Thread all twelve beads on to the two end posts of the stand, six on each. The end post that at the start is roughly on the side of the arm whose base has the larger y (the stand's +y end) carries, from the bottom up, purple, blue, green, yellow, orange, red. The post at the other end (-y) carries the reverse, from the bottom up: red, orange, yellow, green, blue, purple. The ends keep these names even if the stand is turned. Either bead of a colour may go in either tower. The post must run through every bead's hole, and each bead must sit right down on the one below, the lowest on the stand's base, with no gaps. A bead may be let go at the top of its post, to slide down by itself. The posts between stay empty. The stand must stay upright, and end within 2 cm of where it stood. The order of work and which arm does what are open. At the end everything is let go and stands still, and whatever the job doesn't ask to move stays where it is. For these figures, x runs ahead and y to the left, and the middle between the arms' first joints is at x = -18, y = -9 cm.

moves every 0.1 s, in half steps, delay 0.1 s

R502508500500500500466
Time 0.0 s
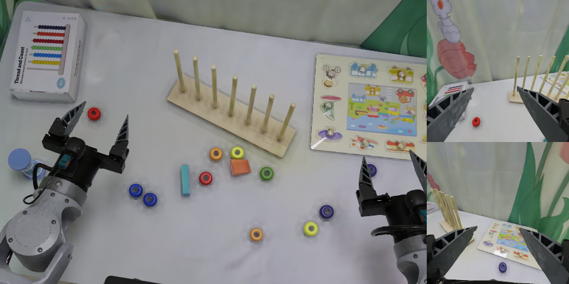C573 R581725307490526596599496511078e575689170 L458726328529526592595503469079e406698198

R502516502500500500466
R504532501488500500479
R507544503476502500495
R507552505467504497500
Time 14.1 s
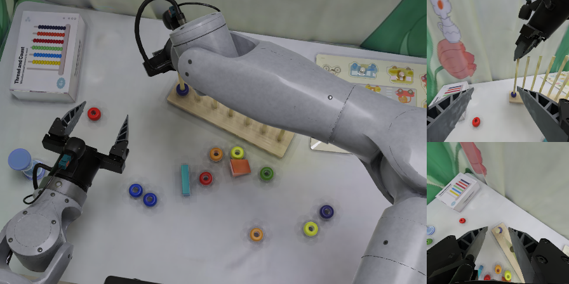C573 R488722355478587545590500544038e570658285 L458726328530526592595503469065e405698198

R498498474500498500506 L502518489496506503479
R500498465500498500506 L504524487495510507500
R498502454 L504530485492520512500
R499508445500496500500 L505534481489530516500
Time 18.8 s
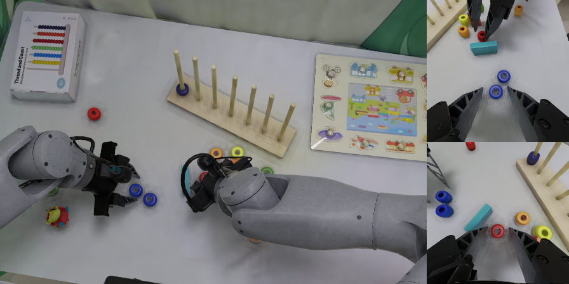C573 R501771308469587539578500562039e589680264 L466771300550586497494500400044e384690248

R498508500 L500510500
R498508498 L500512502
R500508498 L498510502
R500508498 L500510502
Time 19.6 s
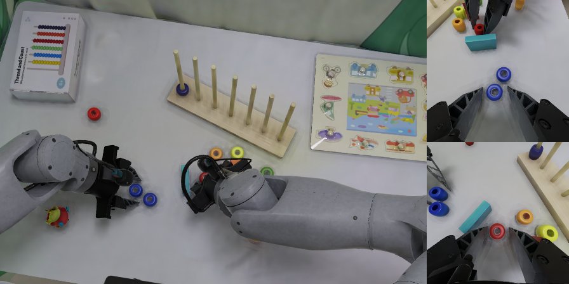C573 R501774309469587539578500562027e588681265 L466775300550586497494500400029e386692248

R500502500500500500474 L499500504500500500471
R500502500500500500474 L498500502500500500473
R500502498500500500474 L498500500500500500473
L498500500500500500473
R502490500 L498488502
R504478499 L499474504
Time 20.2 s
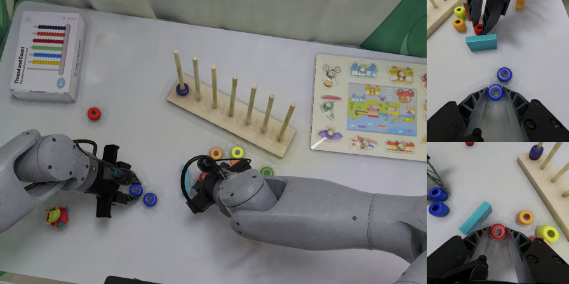C573 R501773308469587539578500562027e589681264 L466774300550586497494500400028e385691248

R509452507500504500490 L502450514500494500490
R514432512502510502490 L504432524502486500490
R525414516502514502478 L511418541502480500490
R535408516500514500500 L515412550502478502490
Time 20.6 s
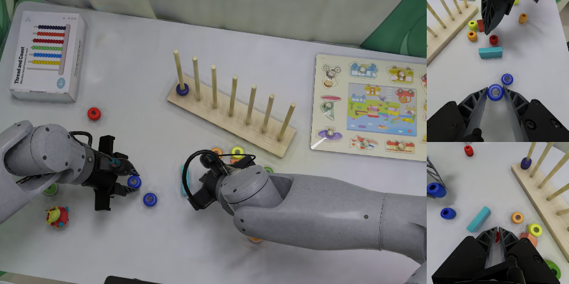C573 R504762309472587539582501558000e592677262 L467762304550587501504498400028e384689249

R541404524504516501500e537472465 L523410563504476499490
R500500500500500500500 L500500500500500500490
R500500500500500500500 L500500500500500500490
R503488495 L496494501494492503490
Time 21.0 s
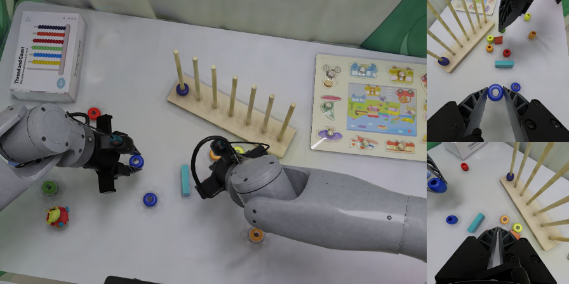C573 R507755309474588540584500554000e596674259 L467756308548587504512498401028e384688251

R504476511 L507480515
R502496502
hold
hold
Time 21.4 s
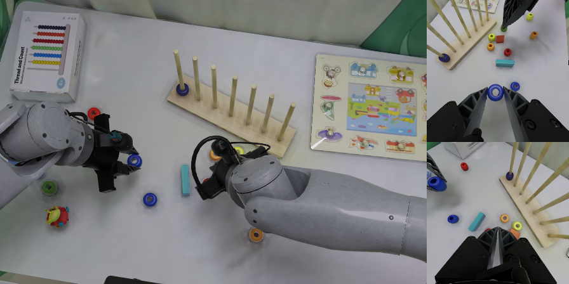C573 R508753311474587542585500553000e596674259 L468753310549587505513499401028e384689252

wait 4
R498502500 L503492508
R498506498 L509482517
R495512495 L516466532502492500490
R495518493 L522454543502486500490
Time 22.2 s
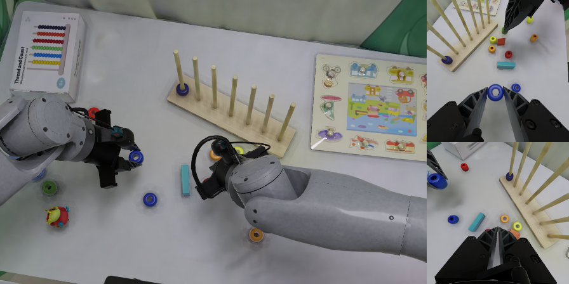C573 R507753311474587542585500553000e596674259 L470750313549587506516498401028e386689254

R497514492 L517466530502492500490
R497514492500498500540 L518464532502490500490
R495518493500498500540 L521456537502484500490
R494520491500498500533 L526448544504484499490
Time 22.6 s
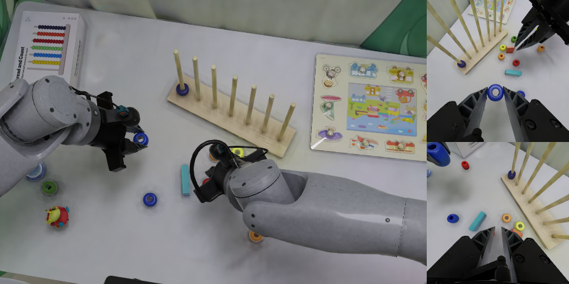C573 R507756309473587542584500554031e595676259 L473741321548587511525498403028e388689260

R494520491500498500513 L526448544502486500490
R494520489 L526446546502486500490
R494520491 L507450554503482506490e475370577
R494520491 L506446558503478508490e491384568
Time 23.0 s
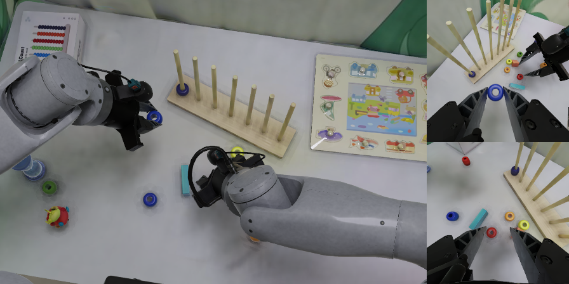C573 R505759308473587542584500555043e594677259 L480732327549586515534497406028e388679271

R494520491 L507444564505478505490e506404558
R494520491500498500500 L510446557507484505490
R495520493 L516452556505484503490
R494520491 L524456555502484502490
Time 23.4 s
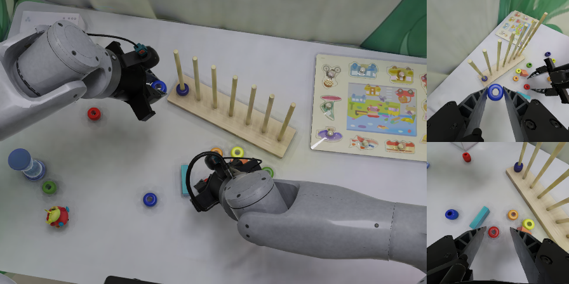C573 R504762307472586542583500555043e593679260 L483721338545587523548498412028e389664281

R494518491 L519462554504486501490
R497514492 L512478533504492501490
R497512494500498500500 L511490527502494502490
R497512496 L511494531500494502490e520474521
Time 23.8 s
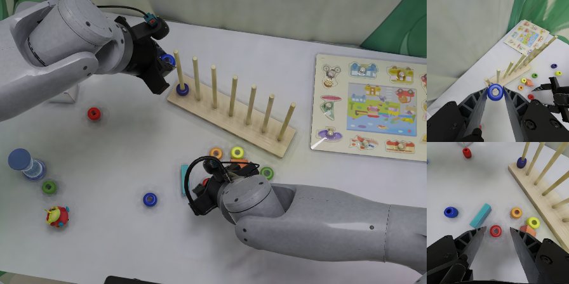C573 R503765306472586542583500556043e593680260 L487716346542586527554500416028e394658287

R497512496 L511494531500494500490e520470521
R497510496e497512494 L507494527502494502490
R497508496e499512494 L506498521
R497506496 L504500511500498500490
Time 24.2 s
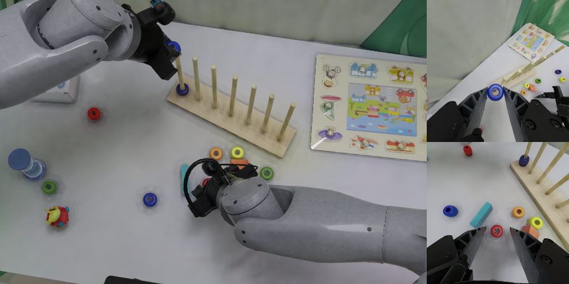C573 R503766305472586542583500556043e592682259 L489715352541586529557500418028e397654291

R500504498 L502502510e507472507
R500504500 L504502511e510466510
R500504500 L501502516
R498504498 L504504513
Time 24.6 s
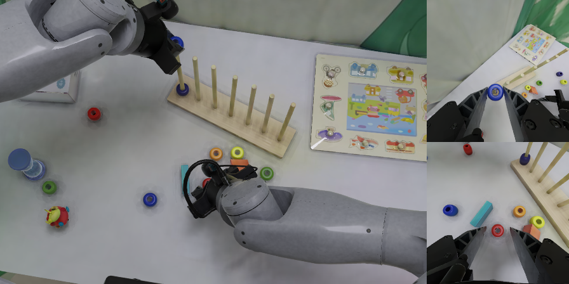C573 R503767305472586542583500556043e592682259 L490715354542586529558500418028e399651292

R498504498 L504504510
R500504500 L501502504e507478505
L498502502e505478503
L496500503
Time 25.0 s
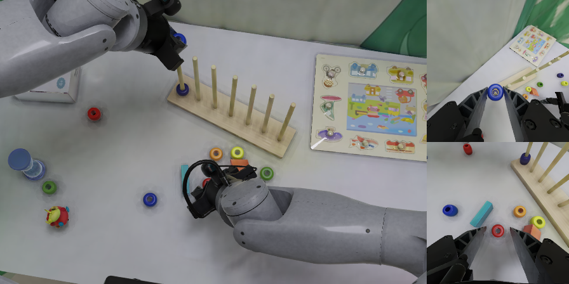C573 R503767305472586542583500556043e592682259 L491715355542586529558500418028e400649293

hold
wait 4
R500506500 L497504496
R498510500 L495506493
R498510500 L490506491
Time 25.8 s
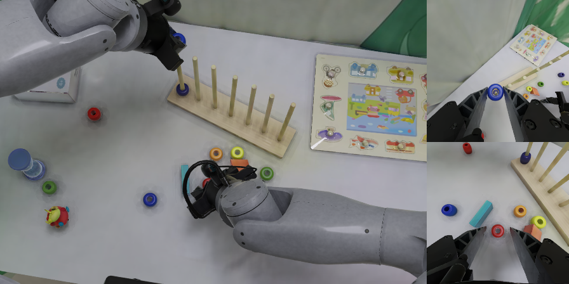C573 R503768305472586542583500556043e591683259 L490716354542586529558500418028e400647293

R498510500 L493510495e500480498
R500510502 L496514499e504476501
R500512500 L498514500
R500510500 L500514500
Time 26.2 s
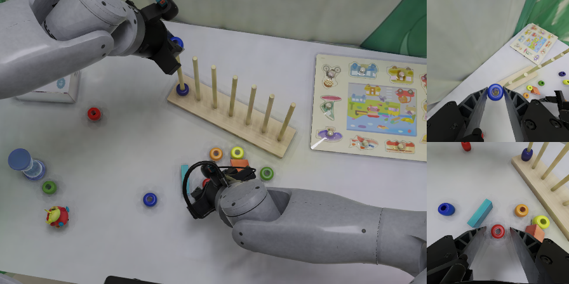C573 R503770305472586542583500556043e591684259 L490718354541586530558500418028e400645293

R500508500 L500510500
R500506500 L498512498
R500508500 L500514498e507486503
R500508500 L500514498e509482503
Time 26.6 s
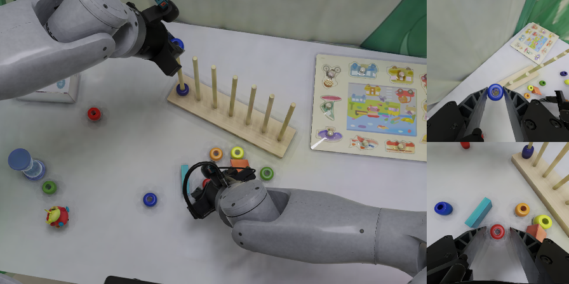C573 R502772305472586542583500556043e590684260 L490720354542586529558500419028e400645293

R500508500 L498510500
R500508500 L498512500
R500506500 L500510500
R500504500500500500460 L500508498498500502514
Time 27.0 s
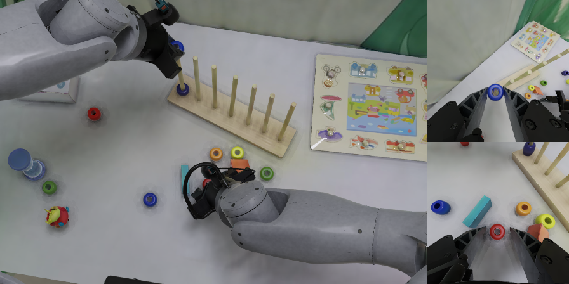C573 R503773305472586542583500556043e590685260 L490722354541586530558500418028e401643293

R498502500500498500460 L500506498500500500511
R500502500500498500471 L498504500500500500508e504488501
R502502500500500500474 L496504499e504488501
R502500500500500498474
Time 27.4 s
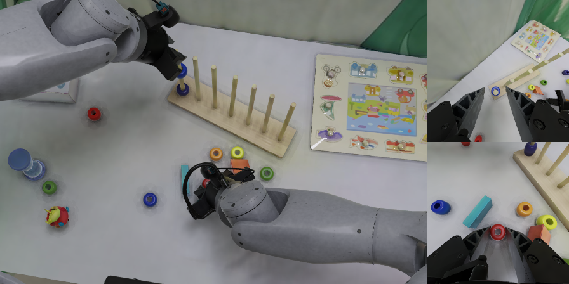C573 R502773306471586542582500557027e590685260 L489723354541586529558500418038e402643294

R502500500500500498474
hold
hold
hold
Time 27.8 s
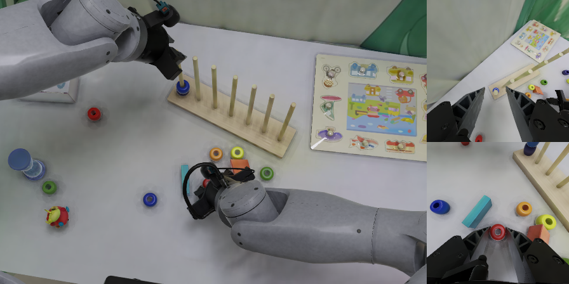C573 R502773306472586542582500557027e590685260 L489723354541586529558500418038e402642294

hold
hold
hold
R502492500 L493504493
R502482500 L483508485
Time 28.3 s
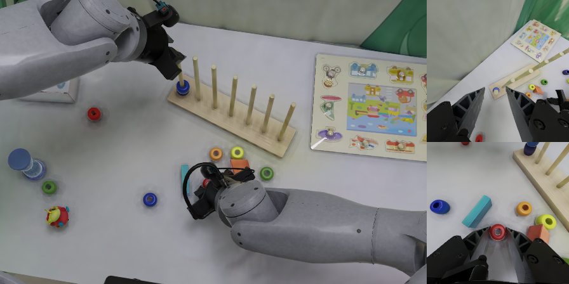C573 R503773305472587541582500557027e590684260 L489723353541586529558500418038e400642293

R505460505500504502490 L465514472498492500506
R510444510500506502490 L453520461496484503506
R515438514502506502490 L450524454492478503500
R517438515504508501490 L451526450490476504500
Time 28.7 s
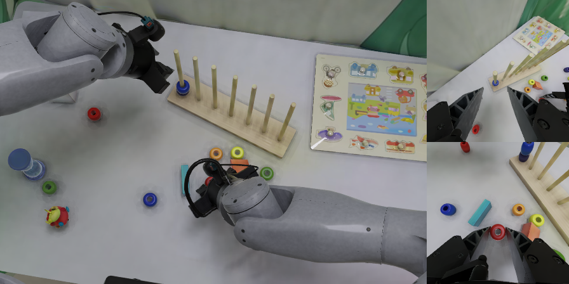C573 R504764305473587541584501554027e593681258 L481726346537588531566499425043e395644288

R516446513502508502490 L458526454492480503500
R516446513502508502490e517490483 L458526454492478503500
R521444517502508500490e519488481 L455528453490476504500
R518450511502508502490 L460528456492480501500
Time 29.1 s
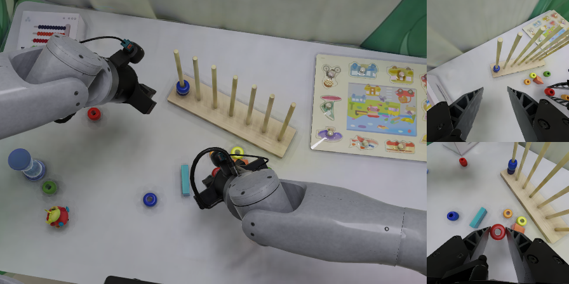C573 R508754307476587542587500549027e596678256 L472731337529590531578496437043e389646282

R521450515502508502490 L458528456492478503500
R525446516502508500490 L453530451490474504500
R523448518504506499490 L460528454492478503500
R523448518504506501490 L458530454492478503500
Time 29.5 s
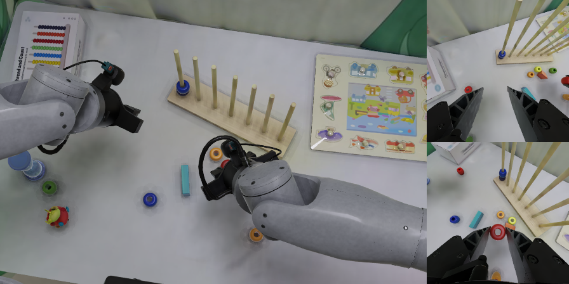C573 R513745309478587544589500545027e600674253 L463737329522592531587495451043e384648275

R527446518502508502490 L455530451490476504500
R525448518502508500490 L458528454490478504500
R526448520504508499490 L458528456492478503500
R528446520504508499490e513488482 L452532455492476503500
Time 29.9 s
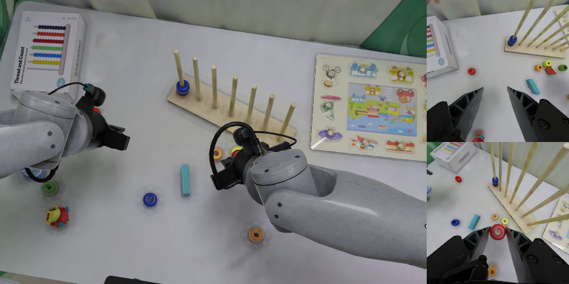C573 R517735311480587545591501540027e602669251 L455742320515594530594495467043e380651269

R528452520504508499490e511490482 L456530457490478502500
R527454518502508502490 L454530457490478504500
R532450519502508502490 L448530458492476503500
R530452523504508499490 L453530459492478503500
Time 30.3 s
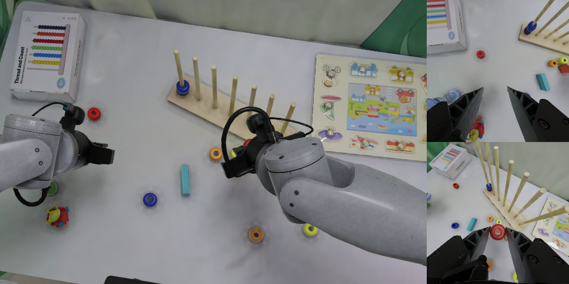C573 R523726314482587546593501536027e604666248 L445748312509596526598495483043e377653261

R532454523502508500490 L449530464490476504500
R535454527502508500490 L445534463490476504500
R535456528504510499490 L448532468492478503500
R536462530504510501490 L447536475490476504500
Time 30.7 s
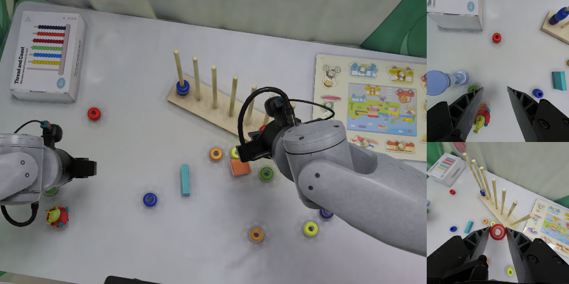C573 R529719318485587546595500531027e606662246 L435754305504598522600496500043e375654254

R538468534504508499490 L444538481491476506500
R538472532502508500490 L448536482493478505500
R522482521 L469522487494488503500
R520490521 L477522494496494501500
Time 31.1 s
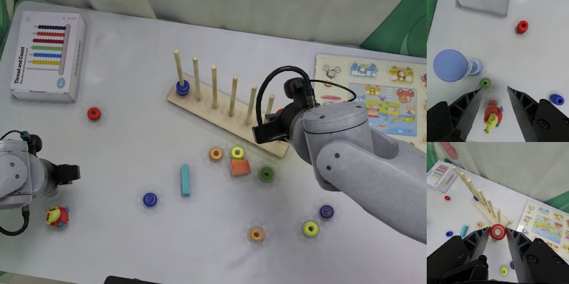C573 R536714323487587547596500526027e607660244 L427760302498599517599499514043e374654252

R520494521 L478526500498494500500
R520494523502504500490 L475526498498494502500
R516496520 L481520497
R511496516 L486516498498498502500
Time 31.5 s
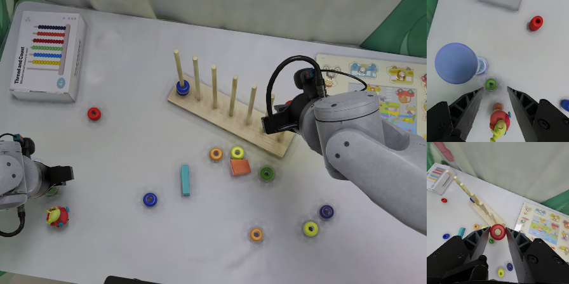C573 R539714326487587547597500525027e607659244 L423764302498599516598499517043e374655252

R508494511 L489512498
R508496509 L494512499
R508498511 L492514501
R508500513 L492514501
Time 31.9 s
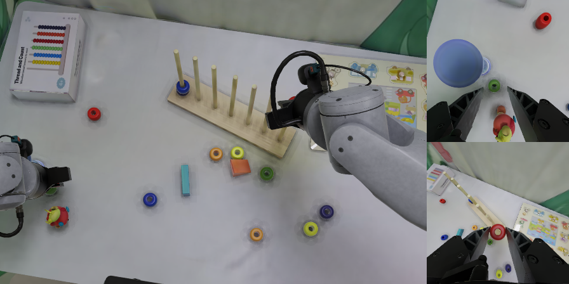C573 R540714328487587548597500525027e607659244 L421767302497599516598500518043e374655253

R508500511e500488502 L492514501
R506498509e500486502 L494510499
R506494509 L496506499
R503496506
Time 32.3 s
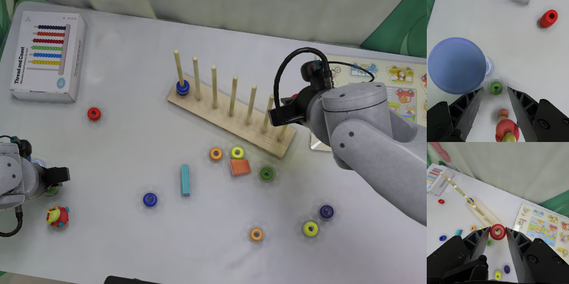C573 R541714329487587548597500525027e607658244 L420768302497599516598500518043e375655254

hold
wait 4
R496502501 L500504500
R492504501 L502510500
R492506501 L502508500
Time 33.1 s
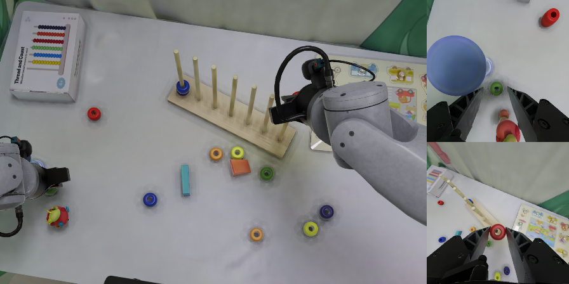C573 R541714329487587548597500525027e607658244 L420769302497599516598500518043e375655255

R496508501 L502508498
R500512500 L502510500
R498516500 L502510498
R498516498 L500510498
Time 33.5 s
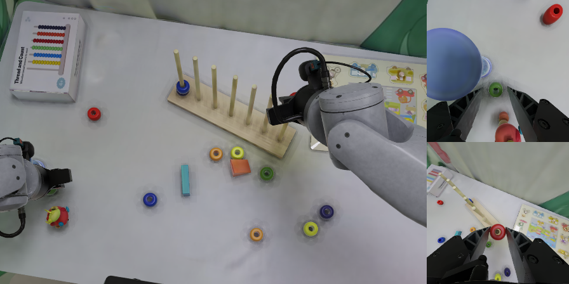C573 R541716330487587549597500525027e607659245 L421771302497599516598500518043e375655257

R498512498 L500506500
R500510498 L500506500
R500512500e500492502 L502508500
R500512500e500490502 L500508498
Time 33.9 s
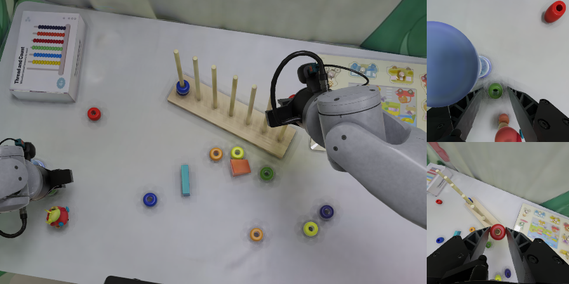C573 R540719329487587548597501525027e607659245 L421773302497599516598500518043e376655258

R502508502 L500506498
R500510502 L500508500
R500510500 L500506500
R500508500500500500514 L500504498500500500460
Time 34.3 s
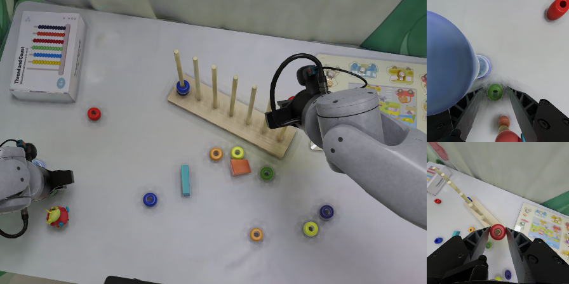C573 R541720329487587548597500525027e607658245 L421774302497599516598500518043e376655259

R500506500500500500512 L500502498500500500460
R500504500500502500509 L500502498500500500472
L500500498498500500473
L500500500498500500473
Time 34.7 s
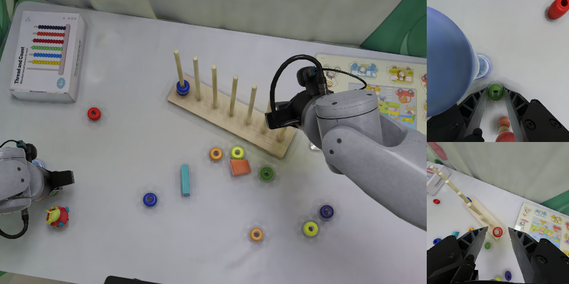C573 R541721330488586549597500524037e607659245 L421774302497599516598500518027e376656260

L500500500500500500473
hold
hold
hold
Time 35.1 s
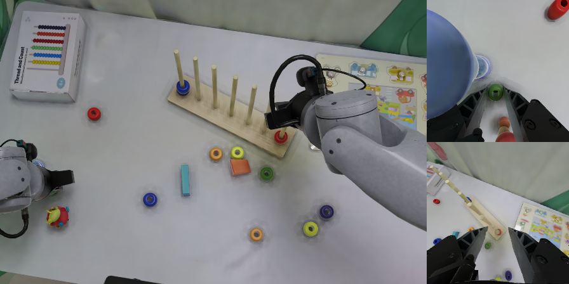C573 R541721330488586549597500524037e607659245 L421774302497599516598500518027e376656260

hold
hold
R503502491 L506488497
R505506483 L511476496
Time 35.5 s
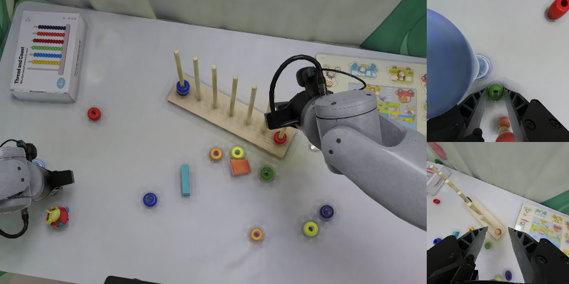C573 R540721329488587549597500525037e607659244 L421774301497599515598501518027e376655259

R509512472500496500507 L531458503
R510518464500492500507 L548448508
R509516472 L540460511
R502520475498494500500 L543462515
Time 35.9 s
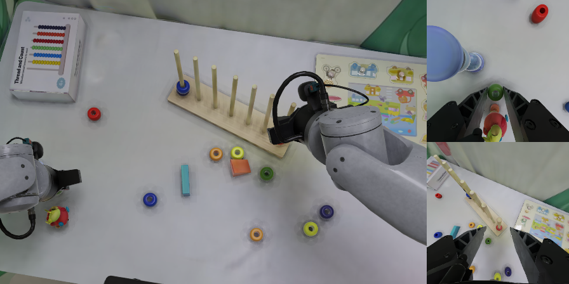C573 R542724323486587548596500528044e609659240 L428766301497599515598500518027e376655259

R491526473500488500500 L549456516502502500490
R488534467500488500500 L561448522502506498490
R492524477498494500500 L540464518
R487522486498494500500 L538464522
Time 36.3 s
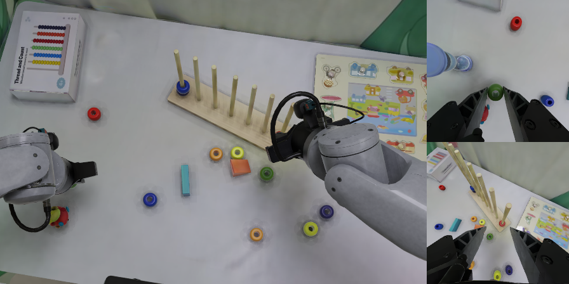C573 R539729318482587547594500535044e609660237 L437758303498599515599500517027e378653264

R478526490500490500500 L546458523
R471534487500488500500 L556448531504504499490
R480524491500492500500 L539464524504506499490
R479524495500492500500 L537464526e515502526
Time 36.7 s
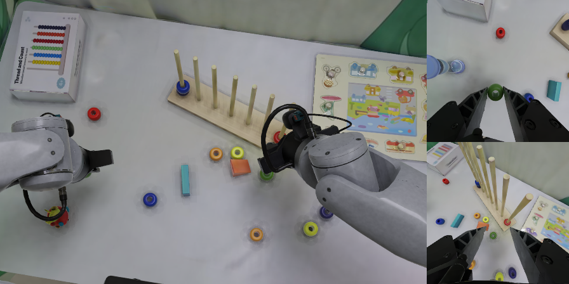C573 R535734316479587545591500541044e608662239 L445750307498599515599500516027e381652271

R473528498500488500500 L542456529e520500535
R467532496498488500500 L551452536
R478522500500492500500 L535468527
R476520502500492500500 L534464531504504501490
